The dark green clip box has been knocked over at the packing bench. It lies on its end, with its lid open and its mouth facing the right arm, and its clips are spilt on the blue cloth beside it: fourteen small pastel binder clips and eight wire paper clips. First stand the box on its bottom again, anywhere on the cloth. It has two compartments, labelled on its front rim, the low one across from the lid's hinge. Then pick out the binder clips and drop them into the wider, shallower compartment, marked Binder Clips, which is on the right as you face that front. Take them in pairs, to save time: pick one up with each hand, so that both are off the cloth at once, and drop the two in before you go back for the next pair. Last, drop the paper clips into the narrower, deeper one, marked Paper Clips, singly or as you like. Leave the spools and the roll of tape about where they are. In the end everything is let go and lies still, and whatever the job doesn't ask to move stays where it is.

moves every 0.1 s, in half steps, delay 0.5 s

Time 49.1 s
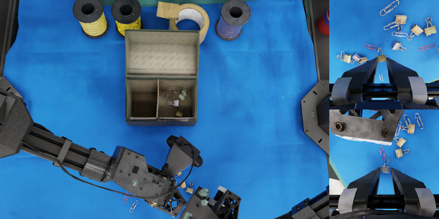C576 R523689232463589525553499585016 L496691245494600499577504436016

hold
hold
hold
hold
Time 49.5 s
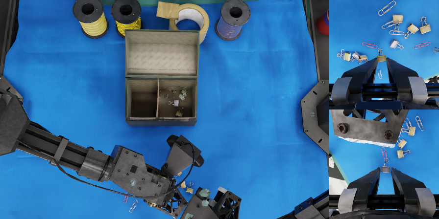C576 R522687232461589523552501585016 L497688244496600499577502436016

hold
R507488507498500502490 L500484502501506492490
R513476516497500505490 L501468504502512486490
R529466536495498507490 L497448517504520477490
R540464554495498507490 L492438526505526473490
R540466566495500505490 L492434534505526473490
R537470575495500505490 L493436542508524474490
R531480572 L495448543506518479490
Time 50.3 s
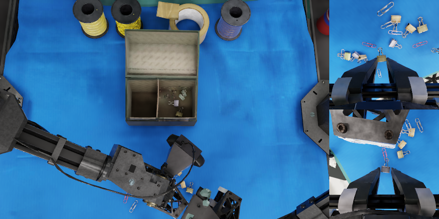C576 R522685232460589523552502585016 L498686245500600498576499435016

R524484571499500504490 L499456553507516481490
R520486578498500502490 L503460562509516482490
R518488578498498502490 L505464564509516482490
R508490582498500502490 L508472570511516482490
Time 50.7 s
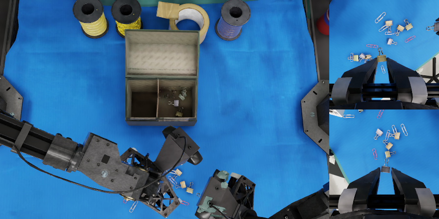C576 R528676241454587518550509586016 L498671249519598499564487424016

R504494581498500502490 L513480575511516480490
R499496577496500503490 L515486575511516482490
R493500578496500501490 L519502576511516482490
R485504578496500501490 L519518576511516482490
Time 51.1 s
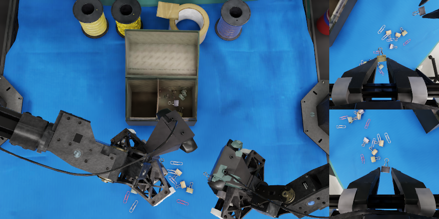C576 R531671252451586516549512586016 L499662257530595500555482418016

R483506576496500501490 L519526572511514482490
R478508573494500501490 L520538566513514480490
R474512572494500501490 L518548558514516477490
R475514557494502501490 L514550544511514482490
